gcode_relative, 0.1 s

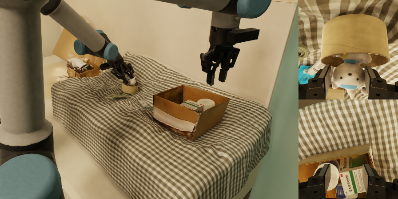R 565 -245 405, 0 1 -100, -97 22 0, 40. L 634 267 208, 9 -76 -64, 97 21 -10, 41. Camera -44 -591 699, 60 64 -48, 73 -69 0

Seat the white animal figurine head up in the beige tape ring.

T2 G91 G1 X0.8 Y1.3 Z1.8 A0.0 B0.0 C0.0 S55.8
